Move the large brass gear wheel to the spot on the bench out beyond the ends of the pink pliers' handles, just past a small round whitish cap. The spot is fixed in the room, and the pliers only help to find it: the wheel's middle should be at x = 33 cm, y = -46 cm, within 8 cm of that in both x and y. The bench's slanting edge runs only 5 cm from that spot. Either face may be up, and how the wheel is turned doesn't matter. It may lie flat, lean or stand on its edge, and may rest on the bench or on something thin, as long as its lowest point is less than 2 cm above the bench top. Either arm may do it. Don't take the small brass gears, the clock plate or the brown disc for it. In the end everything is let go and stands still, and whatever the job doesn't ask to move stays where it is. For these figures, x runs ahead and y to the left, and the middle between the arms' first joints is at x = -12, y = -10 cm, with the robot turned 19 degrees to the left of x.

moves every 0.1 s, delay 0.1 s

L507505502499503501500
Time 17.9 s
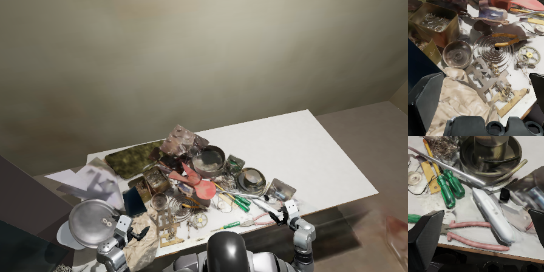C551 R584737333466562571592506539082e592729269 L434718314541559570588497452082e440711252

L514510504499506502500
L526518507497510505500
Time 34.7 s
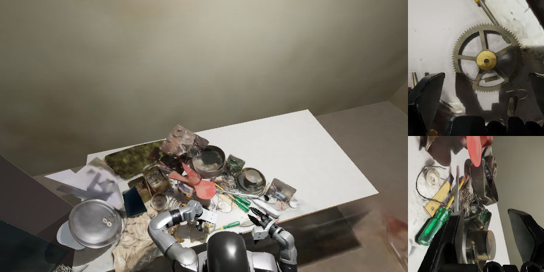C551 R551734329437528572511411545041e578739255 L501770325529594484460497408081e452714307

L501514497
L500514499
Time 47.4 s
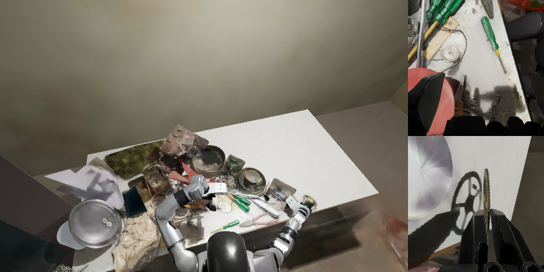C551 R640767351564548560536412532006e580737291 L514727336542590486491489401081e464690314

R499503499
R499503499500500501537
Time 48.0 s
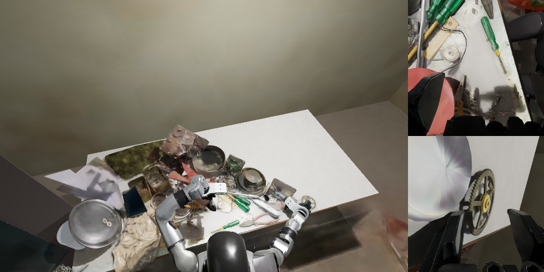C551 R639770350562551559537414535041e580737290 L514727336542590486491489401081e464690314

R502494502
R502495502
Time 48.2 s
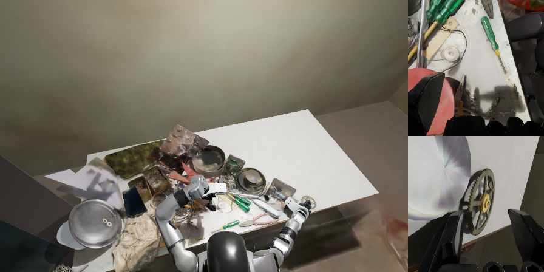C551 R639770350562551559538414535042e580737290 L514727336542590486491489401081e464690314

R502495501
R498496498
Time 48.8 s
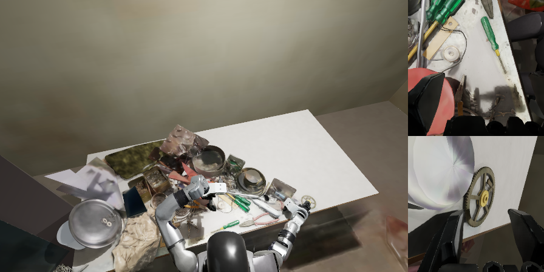C551 R637769349562551560537414535042e579740287 L514727336542590486491489401081e464690314

R483467487
R486461489
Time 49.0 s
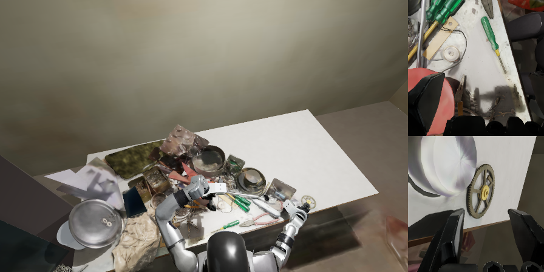C551 R634765345562551560537414535042e577743282 L514727336542590486491489401081e464690314

R488462490
R492472493
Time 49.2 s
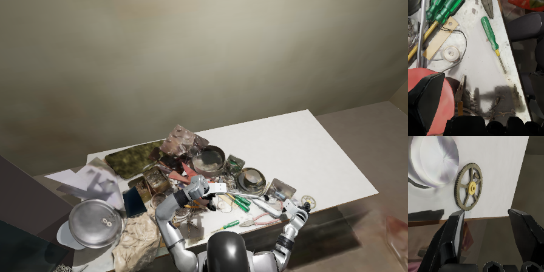C551 R632760344562550560537413534042e576744280 L514727336542590486491489401081e464690314

R495480494
R498491495
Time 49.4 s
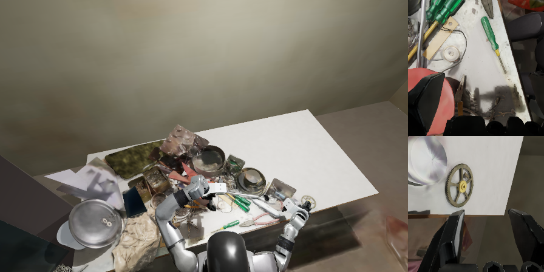C551 R630753343562550561537413534042e577743279 L514727336542590486491489401081e464690314

R500498495
R501502496
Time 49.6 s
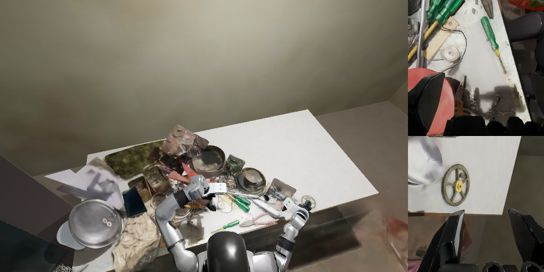C551 R629751343562550561537413534042e577743279 L514727336542590486491489401081e464690314

R502503496
R502502496
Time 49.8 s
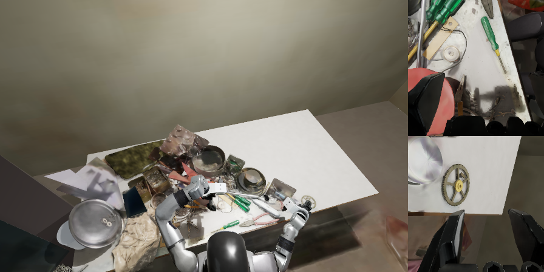C551 R629751343562550561536413534042e577743279 L514727336542590486491489401081e464690314

R501502496
R501502497
R501501498
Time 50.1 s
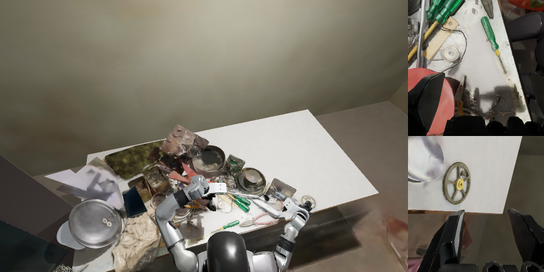C551 R630751342562550560536413534042e577743278 L514727336542590486491489401081e464690314

hold
hold
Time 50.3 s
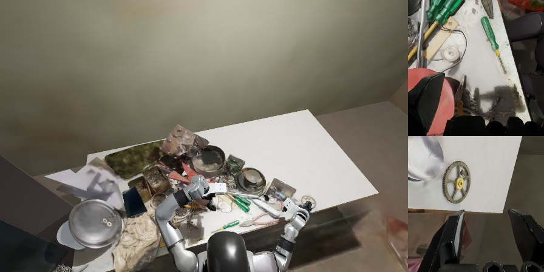C551 R630751342562550560536413534042e577743278 L514727336542590486491489401081e464690314

hold
hold
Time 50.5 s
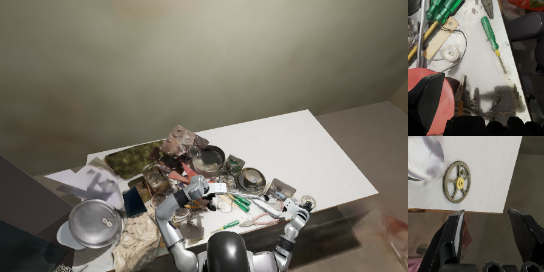C551 R630751342562550560536413534042e577743278 L514727336542590486491489401081e464690314

hold
hold
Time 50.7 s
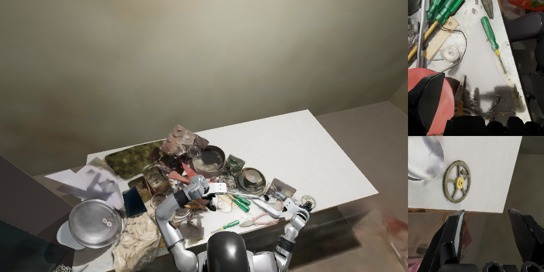C551 R630751342562550560536413534042e577743278 L514727336542590486491489401081e464690314

hold
hold
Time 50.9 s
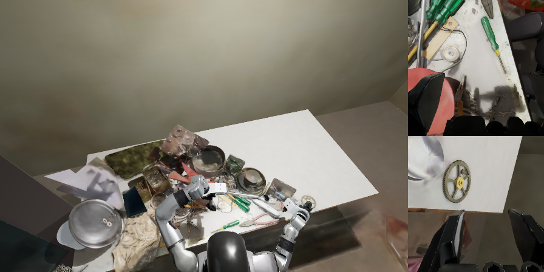C551 R630751342562550560536413534042e577743278 L514727336542590486491489401081e464690314

hold
hold
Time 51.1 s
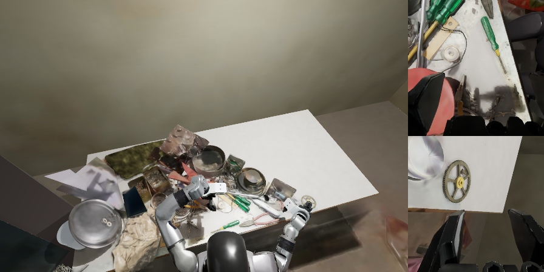C551 R630751342562550560537413534042e577743278 L514727336542590486491489401081e464690314

hold
hold
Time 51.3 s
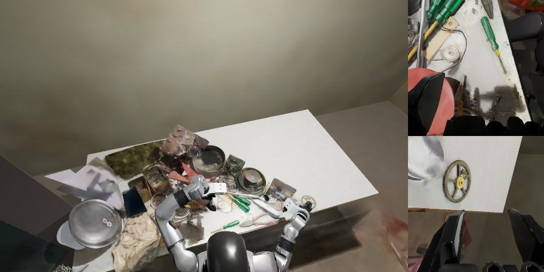C551 R630751342562550560537414534042e577743278 L514727336542590486491489401081e464690314

done
